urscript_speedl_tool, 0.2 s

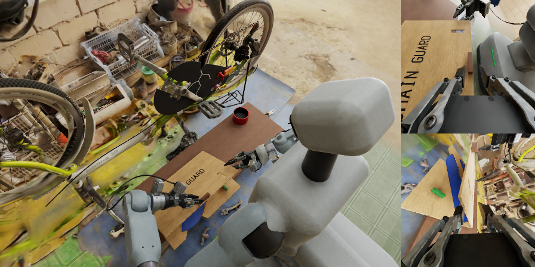R 129 1159 557, -89 40 -21, -45 -84 31, 33. L -10 1111 379, 78 58 24, 57 -51 -64, 33. Camera 1436, 0 84 55, 100 0 0

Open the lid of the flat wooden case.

speedl(in_tool([0.000, 0.000, 0.000, 0.00, 0.00, 0.00]), a=5) # right
rq_move(170) # right
speedl(in_tool([-0.017, 0.085, -0.084, 0.10, 0.04, 0.05]), a=5) # left
rq_move(170) # left
